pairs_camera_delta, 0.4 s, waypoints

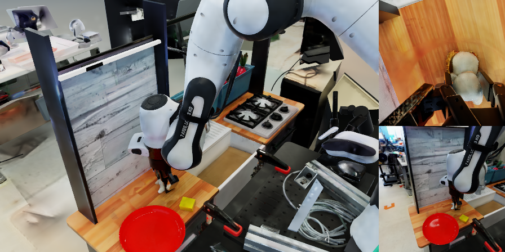R -81 192 1027, 2 74 67, 58 54 -61, 40. Camera 752, 0 -83 -56

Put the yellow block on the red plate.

position x=-4 y=-2 z=+4 rotation rx=+1.5 ry=-1.5 rz=+0.0 grip=+28
